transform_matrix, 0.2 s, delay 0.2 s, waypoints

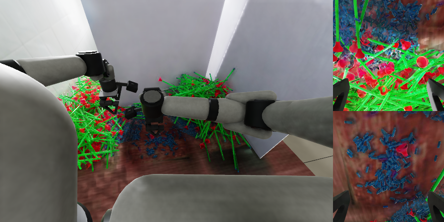R 425 110 131, 0 1 -100, 99 12 0, 89. L 496 285 185, -1 0 -100, -99 -13 1, 89. Base. Camera 61 59 594, 70 0 -72, 1 -100 0
right matrix: -0.116 0.993 0.001 0.425 0.993 0.116 0.007 0.110 0.007 0.002 -1.000 0.131; gripper: 0.089
left matrix: 0.128 -0.992 -0.011 0.496 -0.992 -0.128 0.001 0.285 -0.002 0.010 -1.000 0.185; gripper: 0.089
base: 0.000 0.000 0.000

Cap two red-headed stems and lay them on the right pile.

right matrix: -0.112 0.994 -0.010 0.425 0.994 0.112 0.016 0.110 0.017 -0.008 -1.000 0.131
left matrix: 0.127 -0.992 -0.023 0.495 -0.992 -0.127 -0.002 0.285 -0.001 0.023 -1.000 0.185
base: 0.010 0.003 -0.002
